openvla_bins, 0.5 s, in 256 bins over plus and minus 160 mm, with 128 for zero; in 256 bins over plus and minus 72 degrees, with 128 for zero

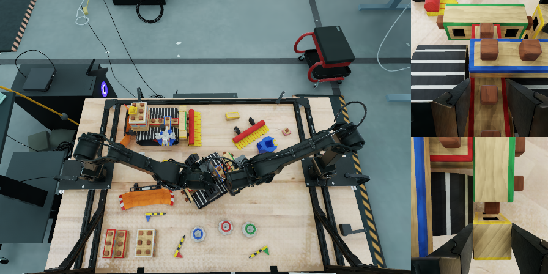R 147 163 962, -14 23 96, 86 -46 23, 31. L 28 146 966, 60 -2 80, 52 77 -37, 31. Camera 1016, 0 -43 -90

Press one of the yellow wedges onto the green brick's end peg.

126 125 129 128 128 128 0 128 128 128 128 128 128 0
